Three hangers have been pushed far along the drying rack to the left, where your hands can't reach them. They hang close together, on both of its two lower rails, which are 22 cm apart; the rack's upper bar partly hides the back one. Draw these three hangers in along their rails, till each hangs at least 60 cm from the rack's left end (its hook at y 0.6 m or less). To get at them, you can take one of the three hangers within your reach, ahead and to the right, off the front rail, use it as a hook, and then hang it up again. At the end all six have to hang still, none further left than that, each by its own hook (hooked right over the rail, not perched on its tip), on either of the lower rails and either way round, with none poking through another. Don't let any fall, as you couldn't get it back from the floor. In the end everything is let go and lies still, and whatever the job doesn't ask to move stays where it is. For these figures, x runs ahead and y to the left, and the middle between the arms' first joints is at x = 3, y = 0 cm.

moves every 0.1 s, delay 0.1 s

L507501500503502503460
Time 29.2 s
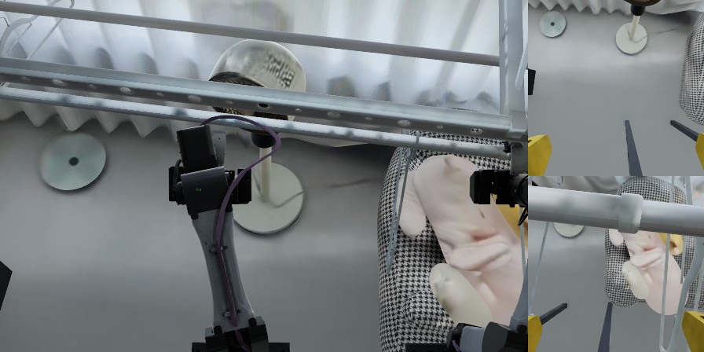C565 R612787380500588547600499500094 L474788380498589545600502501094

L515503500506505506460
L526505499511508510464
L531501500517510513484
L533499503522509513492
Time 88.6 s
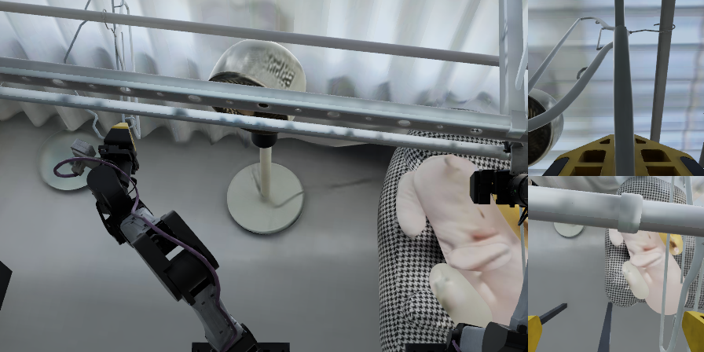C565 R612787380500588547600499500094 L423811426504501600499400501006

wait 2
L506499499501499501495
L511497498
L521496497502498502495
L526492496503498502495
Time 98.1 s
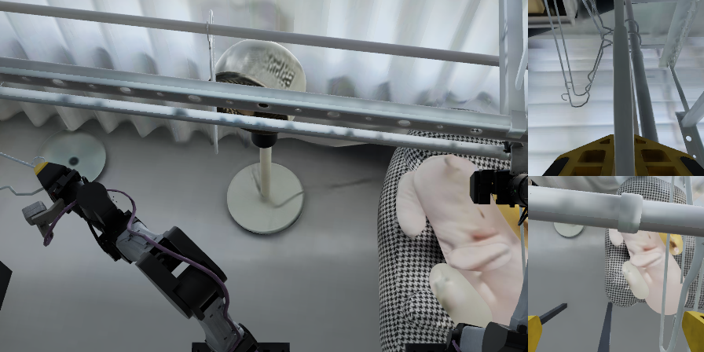C565 R612787380500588547600499500094 L382804396418498557502400499006

L497507523
L497507523500502499495
L497508521499502499495
L498509520499502499495
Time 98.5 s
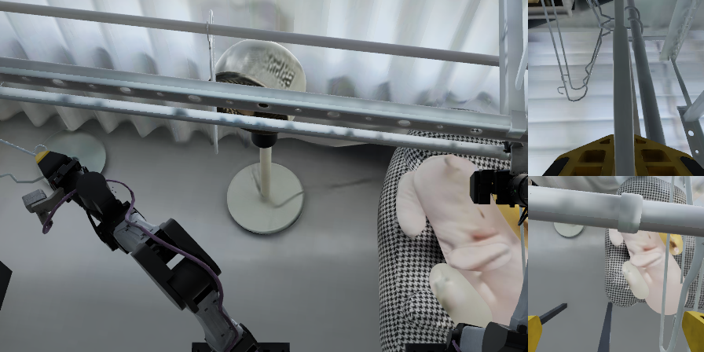C565 R612787380500588547600499500094 L382804403420497559503400498006

L503506514
L508504508499502499495
L512503503
L515502499499503498495
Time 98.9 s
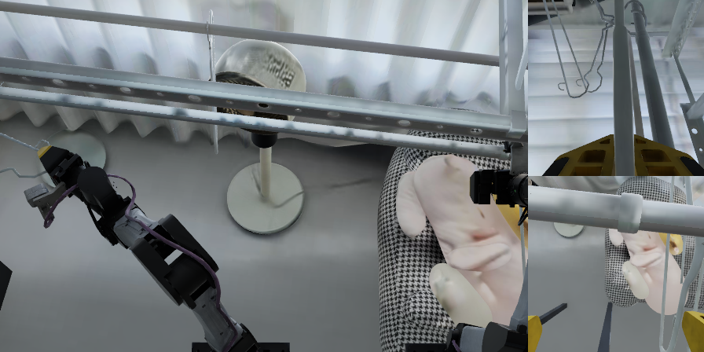C565 R612787380500588547600499500094 L383806406420498560502400499006

L524501495499503498495
L529495492499504499495
L534495491499505499495
L534496491499505499495
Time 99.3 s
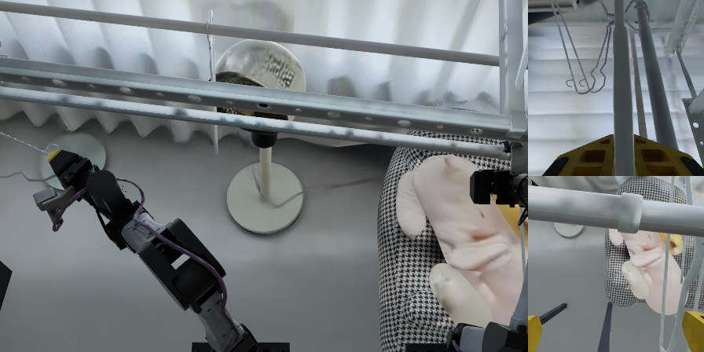C565 R612787380500588547600499500094 L390806403421499562501400500006

L534498490499505499495
L534499490499506499495
L534500490499506499495
L532500492499506499495
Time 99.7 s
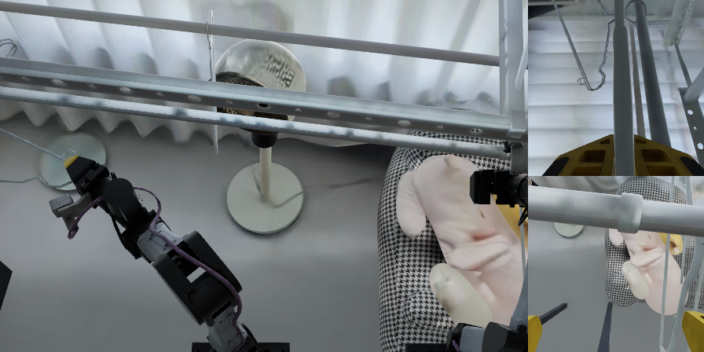C565 R612787380500588547600499500094 L398805399423500564500400500006

L525501496500505499495
L521502497500505499495
L519503498499505499495
L519503497499505499495
